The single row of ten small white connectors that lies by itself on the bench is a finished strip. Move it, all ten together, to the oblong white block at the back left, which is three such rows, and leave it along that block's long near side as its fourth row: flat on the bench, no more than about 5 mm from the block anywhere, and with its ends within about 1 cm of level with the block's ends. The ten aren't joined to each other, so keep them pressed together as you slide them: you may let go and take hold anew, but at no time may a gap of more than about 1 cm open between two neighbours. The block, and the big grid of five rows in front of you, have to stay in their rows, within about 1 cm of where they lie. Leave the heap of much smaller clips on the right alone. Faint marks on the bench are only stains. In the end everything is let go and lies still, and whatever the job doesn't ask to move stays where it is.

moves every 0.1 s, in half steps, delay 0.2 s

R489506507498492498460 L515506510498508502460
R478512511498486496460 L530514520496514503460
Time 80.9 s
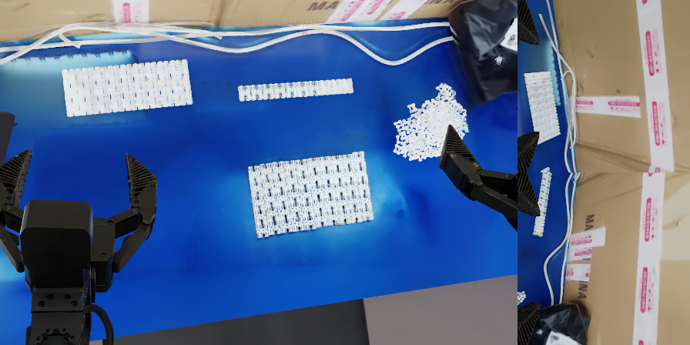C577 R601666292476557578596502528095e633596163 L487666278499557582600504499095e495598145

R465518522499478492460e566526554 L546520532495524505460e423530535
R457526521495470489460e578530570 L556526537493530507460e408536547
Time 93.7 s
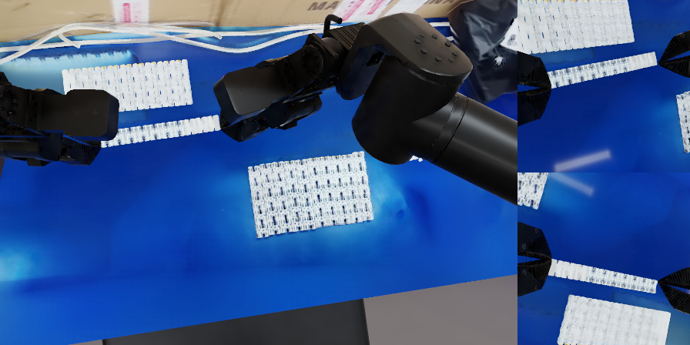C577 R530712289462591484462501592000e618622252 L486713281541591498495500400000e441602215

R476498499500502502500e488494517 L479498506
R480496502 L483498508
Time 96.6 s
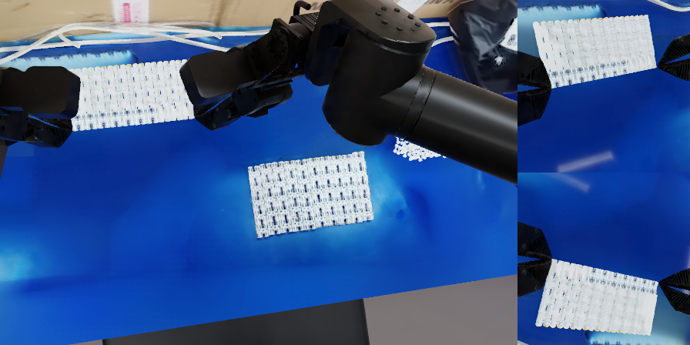C577 R522712293462591485464500593000e611618260 L478713286541591498495500400000e442602219

hold
L498502500
R502500500 L498504500
R504500500 L496502500
R506500501 L494500499
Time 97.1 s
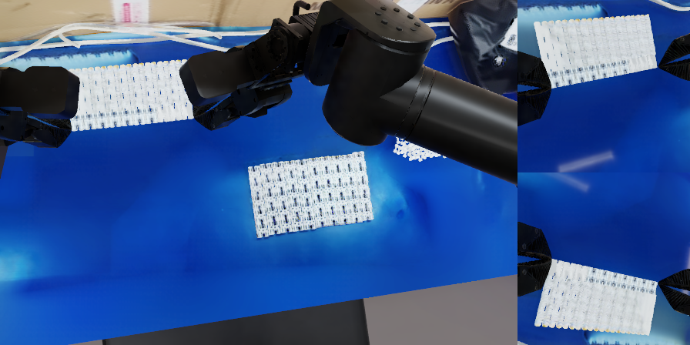C577 R522712293461591485464500593000e611618260 L478713286541591498495500400000e442602219

R508500503 L492500499
R512498503e513492512 L488498499
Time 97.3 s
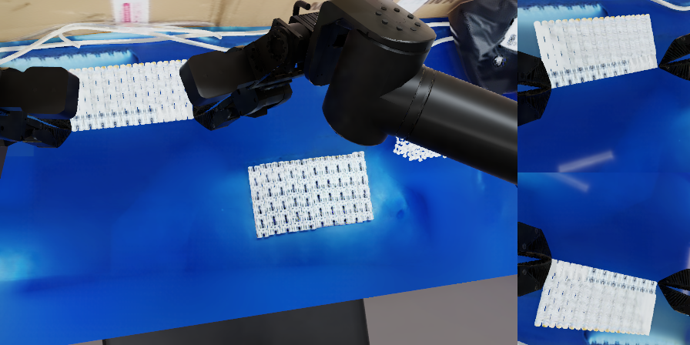C577 R522712293461591485463500593000e612618260 L478713286542591498494500400000e442602219

R512500501e513494512 L488498499
R511500507 L490500499
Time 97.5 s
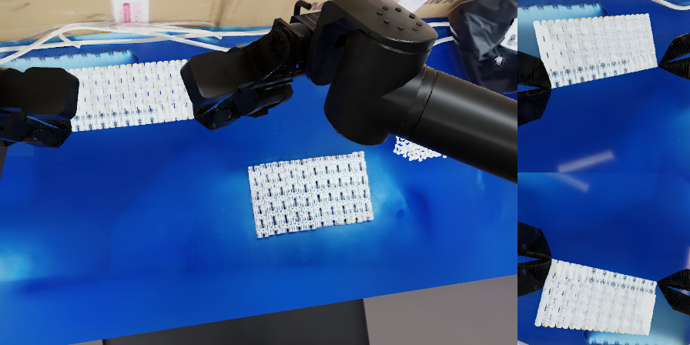C577 R522712293461590484463501593000e613617261 L478713286542591498494500400000e442602219

R510504503 L492502499
R510504503 L492502499
